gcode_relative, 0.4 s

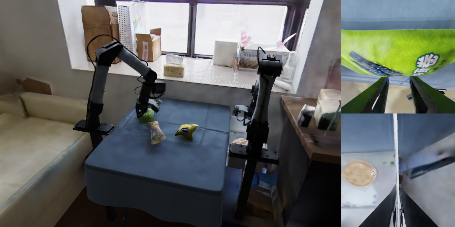R 346 -377 -54, 11 26 -96, 99 1 12, 5. L 178 217 14, -9 29 -95, -96 -29 0, 45. Camera -879 -256 671, 84 23 -50, 26 -96 0

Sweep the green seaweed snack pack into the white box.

T1 G91 G1 X0.0 Y0.0 Z0.0 A0.0 B0.0 C0.0 S0.0
T2 G91 G1 X17.8 Y-57.7 Z-0.4 A-4.4 B-1.1 C-6.9 S44.9
